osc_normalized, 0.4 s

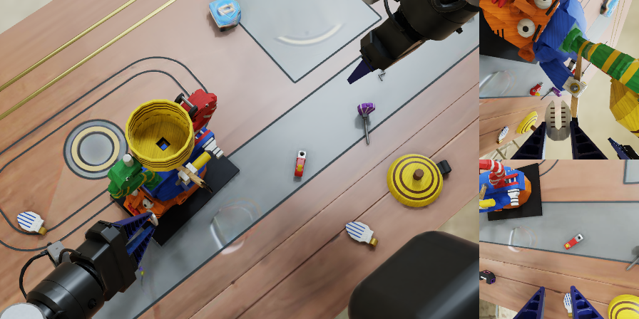R 397 -257 274, 25 43 -87, 6 -90 -43, 24. L 447 127 149, 27 -84 -48, 61 -24 76, 23. Camera 142 183 1201, 26 -21 -94, -63 -78 0

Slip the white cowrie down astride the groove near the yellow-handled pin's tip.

[0.000, 0.000, 0.000, 0.000, 0.000, 0.000, 0.57, 0.030, -0.222, 0.036, -0.162, 0.241, 0.260, 1.00]
